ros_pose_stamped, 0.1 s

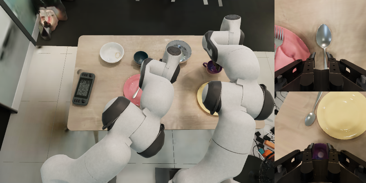R 655 -506 122, -28 -20 -94, -44 90 -6, 32. L 559 -155 55, -7 1 -100, -7 -100 0, 25. Camera 80 24 1094, 38 -1 -92, 1 -100 2
right_pose: {position: {x: 0.6546, y: -0.5065, z: 0.1215}, orientation: {x: 0.215, y: -0.961, z: 0.068, w: 0.162}}
right_gripper: {position: 0.0317}
left_pose: {position: {x: 0.5589, y: -0.1554, z: 0.0555}, orientation: {x: -0.999, y: 0.036, z: 0.037, w: 0.002}}
left_gripper: {position: 0.0249}

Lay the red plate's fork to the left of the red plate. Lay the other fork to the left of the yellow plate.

right_pose: {position: {x: 0.5680, y: -0.5638, z: 0.1207}, orientation: {x: 0.324, y: -0.935, z: 0.051, w: 0.132}}
right_gripper: {position: 0.0322}
left_pose: {position: {x: 0.5538, y: -0.0846, z: 0.0859}, orientation: {x: -0.989, y: 0.149, z: 0.022, w: 0.002}}
left_gripper: {position: 0.0250}
